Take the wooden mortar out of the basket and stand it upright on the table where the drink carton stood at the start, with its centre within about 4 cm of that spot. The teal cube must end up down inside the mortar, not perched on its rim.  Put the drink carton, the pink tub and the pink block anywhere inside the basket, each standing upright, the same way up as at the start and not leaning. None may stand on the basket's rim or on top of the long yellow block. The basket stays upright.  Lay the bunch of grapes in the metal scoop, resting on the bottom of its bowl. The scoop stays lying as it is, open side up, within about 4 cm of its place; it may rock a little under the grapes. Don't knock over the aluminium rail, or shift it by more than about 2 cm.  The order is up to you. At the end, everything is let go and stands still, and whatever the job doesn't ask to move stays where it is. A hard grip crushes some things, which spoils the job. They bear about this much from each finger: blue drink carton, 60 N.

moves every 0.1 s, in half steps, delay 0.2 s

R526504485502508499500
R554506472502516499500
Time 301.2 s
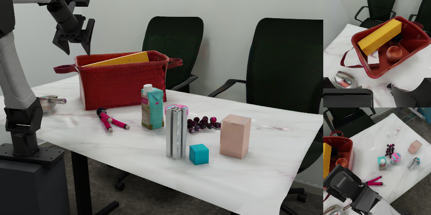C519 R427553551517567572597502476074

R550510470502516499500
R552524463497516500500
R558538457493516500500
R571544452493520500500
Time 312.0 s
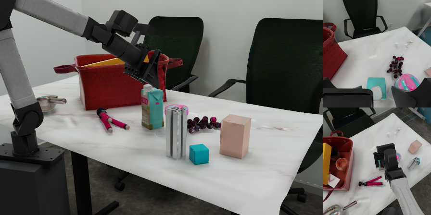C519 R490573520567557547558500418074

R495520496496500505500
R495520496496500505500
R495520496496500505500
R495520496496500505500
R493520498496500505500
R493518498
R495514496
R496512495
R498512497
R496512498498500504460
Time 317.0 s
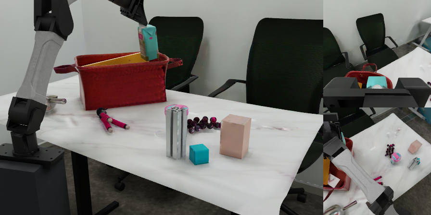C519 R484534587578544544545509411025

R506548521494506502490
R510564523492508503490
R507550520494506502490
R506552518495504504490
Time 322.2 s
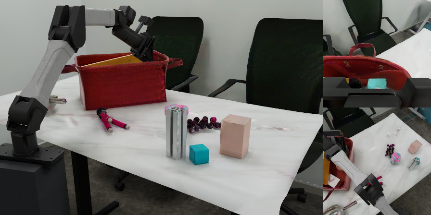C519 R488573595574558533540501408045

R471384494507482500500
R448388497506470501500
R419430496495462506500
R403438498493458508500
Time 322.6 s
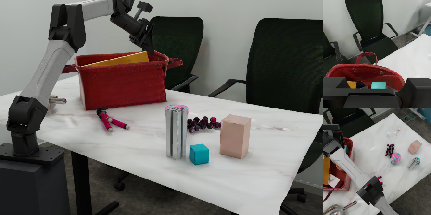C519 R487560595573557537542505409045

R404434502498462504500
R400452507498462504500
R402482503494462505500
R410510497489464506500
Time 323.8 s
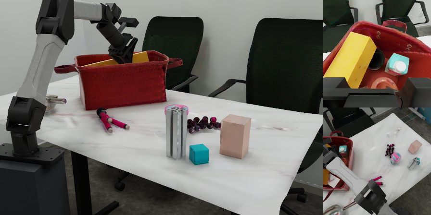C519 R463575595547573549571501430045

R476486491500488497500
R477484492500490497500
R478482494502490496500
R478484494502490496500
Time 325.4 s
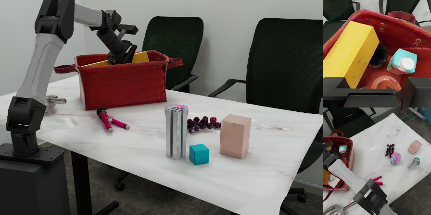C519 R462582595544575550574501433045

R481462494504492495500
R481462494504492495500
R485466496505494496500
R490476497
R498494497
R499506498
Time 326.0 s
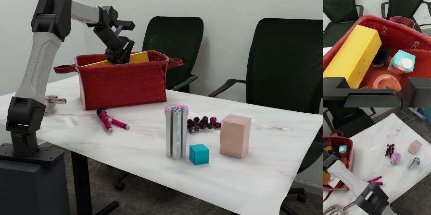C519 R460577594544573552576501435045

R499510498
R499508498
R499508498
R499508498
R499508498
R499508498
R499508498
R500506500
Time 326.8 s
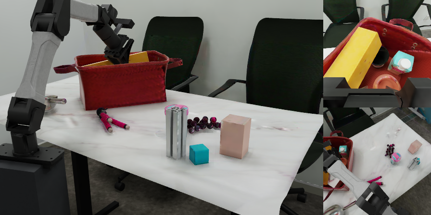C519 R460576594544572553576501435045

hold
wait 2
R496520501
R490538500
R489550496
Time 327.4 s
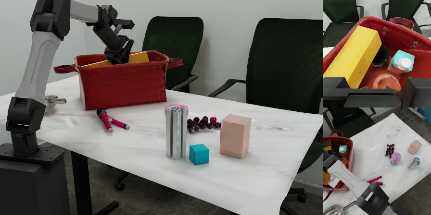C519 R460577594544572553576501435045

R494546495
R499532498
R500526497
R500524497
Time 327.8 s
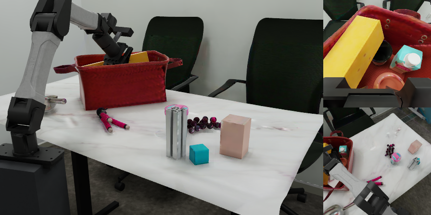C519 R458584594544573553577501436045

R501520502
R502520503
R502526503
R502534499
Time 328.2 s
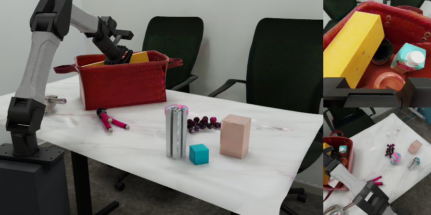C519 R458586595544572554577501436045

R500536497
R500532497494502502500
R502528499
R502528499
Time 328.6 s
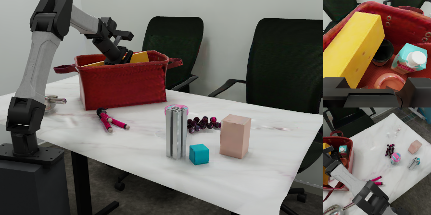C519 R459587595544571554577502436045

R502528499
R502528499
R502528499
R502526499
R502526499
R502526499
R502526499
R502524499
R502524499
R502524499
R502526499
R502524499
R502520499
R502514499
R502512499
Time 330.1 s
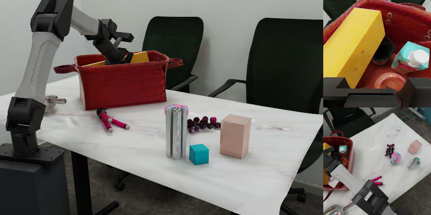C519 R458589595544572554577501436045

R502512499
R502512499
R502512499
R502512499
R502508499
R502504499
hold
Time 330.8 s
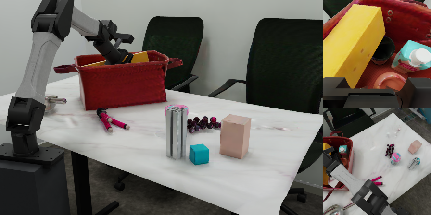C519 R458590595544573553577501436045

hold
hold
R503500500500502500460
R503500500500502500460
R501498502500500500470
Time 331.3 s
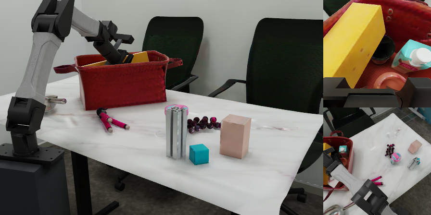C519 R458591594544573553577501436037

R503498500500500500484
R502498499500500500484
R502498499500500500484
R506472511508500497490
R508446521514502495490
R502412519515502494490
R495380516517502492490
R489340518521502492490
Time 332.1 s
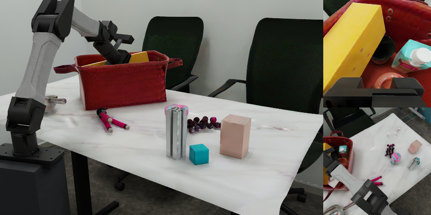C519 R458591594543573552576501435016

R494348522524502489490
R492322523530502487490
R497344512526502488490
R497314510530504487490
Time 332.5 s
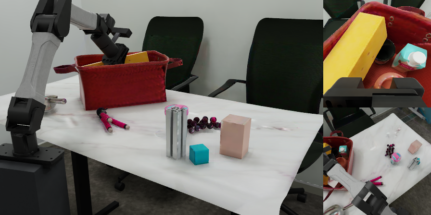C519 R456584595543574552577500436016

R500332507530504487490
R503352508529504488490
R498332504529504488490
R497350500524504489490
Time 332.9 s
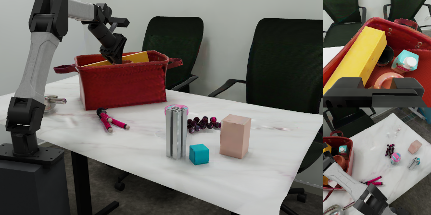C519 R455574596545572553576501435016

R498322501532504486490
R500352497528504487490
R500328487529506486490
R500348487526504488490
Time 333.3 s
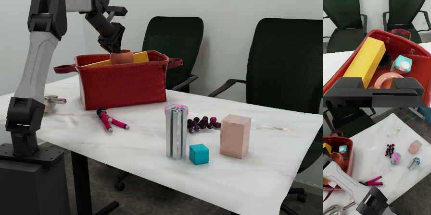C519 R454562597547569556575502434016

R508324474529506486490
R506354475526506488490
R512340459526508485490
R511364464523506488490
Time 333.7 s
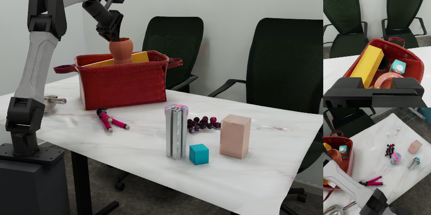C519 R455550595550565557574502433016

R520362447523510488490
R530366430520512487490
R534368415518512487490
R533370430520512487490
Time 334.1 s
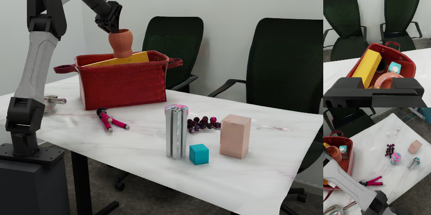C519 R455544593551564557574502432016

R538382421520512487490
R540402410516512488490
R543418398511512492490
R546438395508514491490
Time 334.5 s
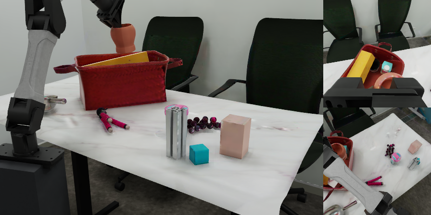C519 R459538585555563554570501428016

R544456402507512492490
R539470406505510494490
R535484414504508495490
R533490418505508496490
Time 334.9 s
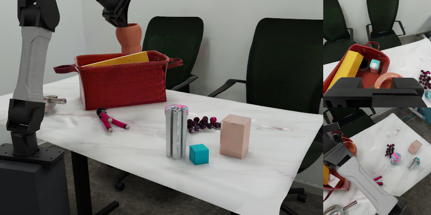C519 R467538571560564548563500422016

R531494422505506496490
R520476443508502494490
R519480446508502494490
R521486444510504493490
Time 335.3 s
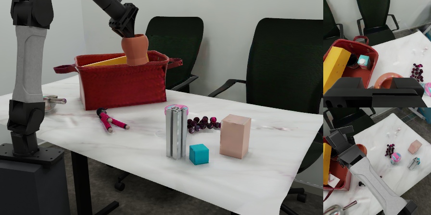C519 R474547559561568541557498418016

R524500435508504494490
R519488446508504494490
R519490448506504495490
R520494453508504494490
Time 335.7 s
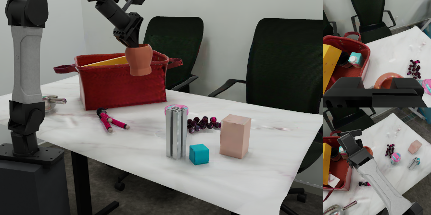C519 R477554553561569538554499416016

R522504446508504494490
R520492453507502492490
R518494454505502494490
R520498457507502492490
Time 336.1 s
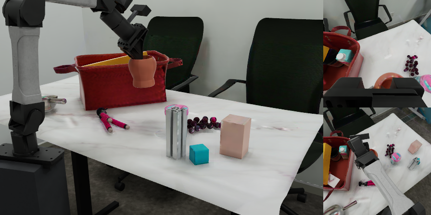C519 R481563546561571535550499413016

R523508450507504492490
R519498458505504494490
R518502461505504494490
R520506467508502491490
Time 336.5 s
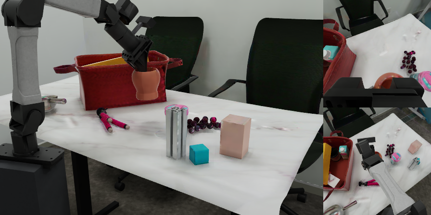C519 R484572540561573532547499412016

R522522459506504495490
R515508464504502495490
R515502474505502494490
R516502485507502492490
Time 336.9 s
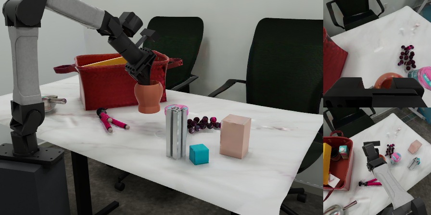C519 R486581534561574529543500410016

R514510485504502495490
R512512483
R512510486
R510504490
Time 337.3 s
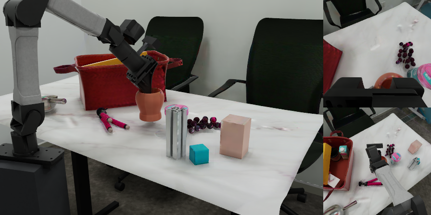C519 R488586532562573528541501409016

R508502491500500497490
R510500493
R511500494
R510502493500502497490
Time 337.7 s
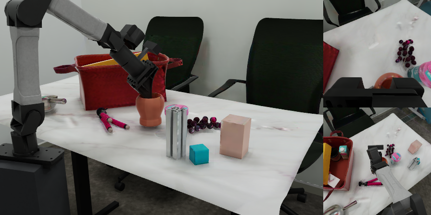C519 R488589531562574528540501408016

R510502493
R511502492
R508500491
R507500490
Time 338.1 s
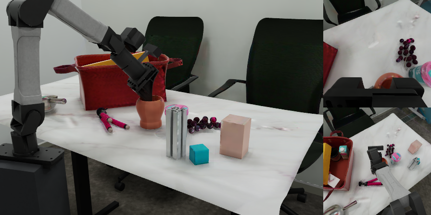C519 R488591531562573528540501408016

R506500488
R506500488
R506500488
R506500488
R504500489
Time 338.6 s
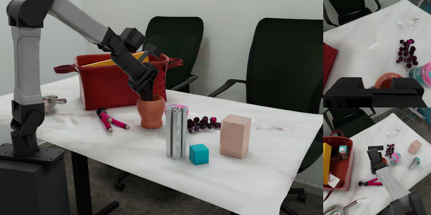C519 R489591531563573528540501408016

R501500492
R501500492
R501500492
R500500493
R500500493
R500500493
R501500492
R501500492
R500500493
R500500493
R500500493
R500500493
R500500493
R500500493
R500500493
R500500493498500501531
R500500493498500501531
R500500493498500501527
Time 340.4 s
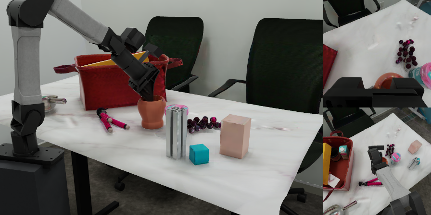C519 R489591531563572528540501408017

R498494501500500500506
R498492507
R498492507
R498492507
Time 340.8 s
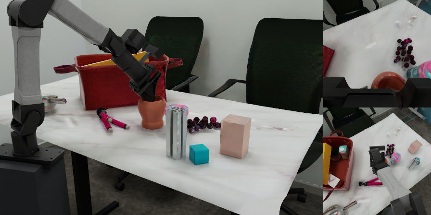C519 R489592529563573527539500408046

R498492507
R508468517508498494500
R519444526512498489500
R521412524513504488500
R520382523514510489500
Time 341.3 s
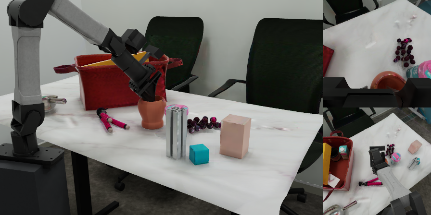C519 R489592529563573526539500408046

R540354507519520488500
R561338492522530486500
R574362475521534484528
R578394461518534484528
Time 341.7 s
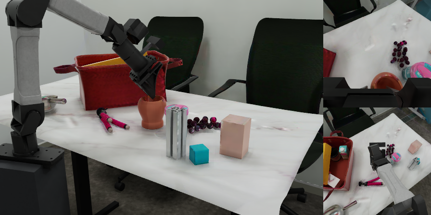C519 R491582528562575523535500406046

R571424454514530489515
R568446451510528493500
R570460450508526494500
R570476450508526497500
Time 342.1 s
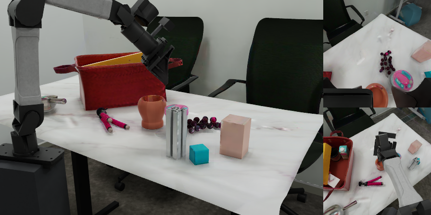C519 R503568518570570514517503401074

R568488447504526499500
R569488448504526499500
R569486448505524496500
R570486447505524496500
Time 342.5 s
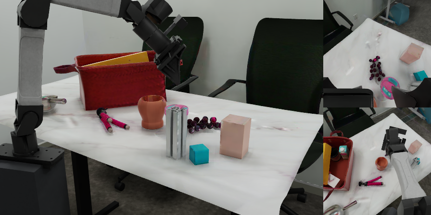C519 R512568509570571505505503400074

R569488446504524495500
R569490446504524495500
R568492444505524496500
R568492444503526498500
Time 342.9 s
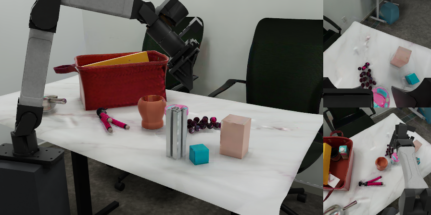C519 R522569498570571496492502400074

R568492444505526496500
R571494444504526495500
R570496443504526495500
R570496443502526496500
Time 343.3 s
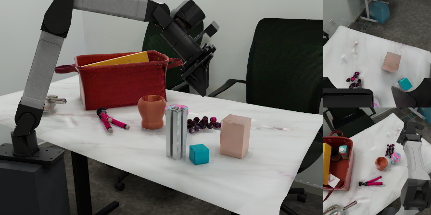C519 R533570486567572485478501403074

R566498445502526496500
R561498452504524495500
R554498459504522495500
R548496467504518495500
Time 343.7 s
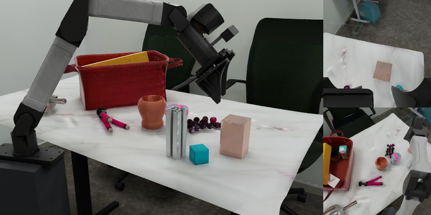C519 R542573476564573476466499406074

R539494478504514492500
R531498484504514492500
R527500490504514495500
R527502490504516495500
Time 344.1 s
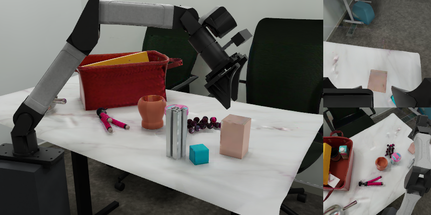C519 R546574471562573472459499409074

R527504490504516495500
R524504489504514495500
R524502489504514495500
R522502489504514495500
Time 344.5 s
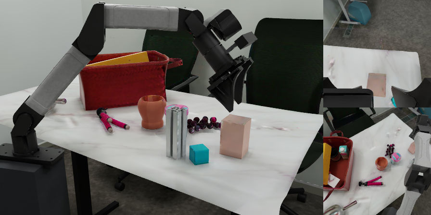C519 R548575469560574468455498411074

R521500492502512493500
R518498497502508493500
R514494499502506493500
R514492502504506492500
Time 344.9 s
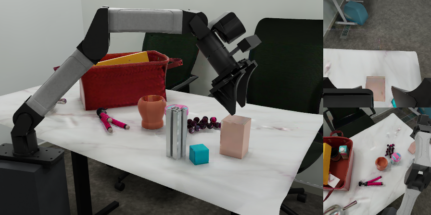C519 R549577467558574465451498413074

R514492502505504494500
R514492502504504495500
R514492502504504495500
R514494502504504492500
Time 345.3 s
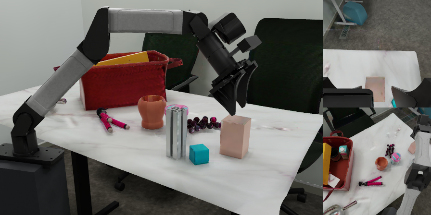C519 R549577467558574465450498414074

R512496503504504495500
R511498502504504495500
R510498503504504495500
R510498503504504495500
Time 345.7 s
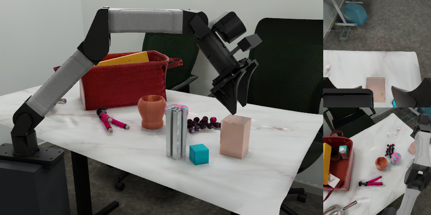C519 R550576467558573465450498414074

R510498503504504495500
R510498503504504495500
R510498503504504495500
R508500501
R507500502
R506500501
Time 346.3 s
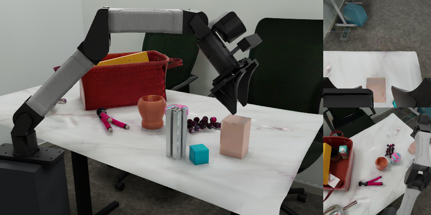C519 R550576467559573465449500414074

hold
hold
hold
hold
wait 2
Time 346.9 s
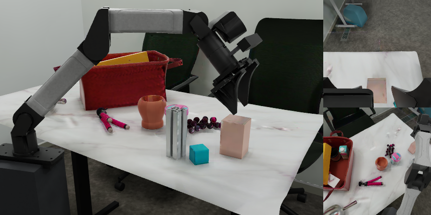C519 R551576467559573465448501415074

hold
hold
hold
hold
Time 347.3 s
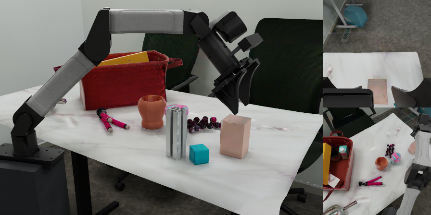C519 R552576467559572465448501415074

hold
R497518500
R496534498
R493550498
R485548496
R489526498
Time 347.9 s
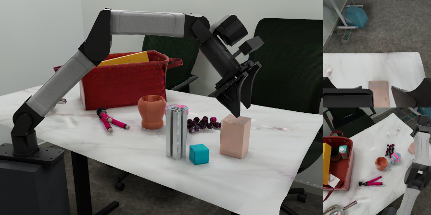C519 R552580467560572465448501415074

R492512499
R492502499
R494498499
R494498499
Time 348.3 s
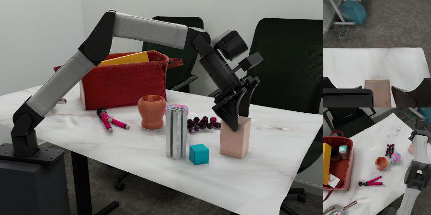C519 R552588467558574465448500415074

R496500498
R496502498
R494504499
R492502499
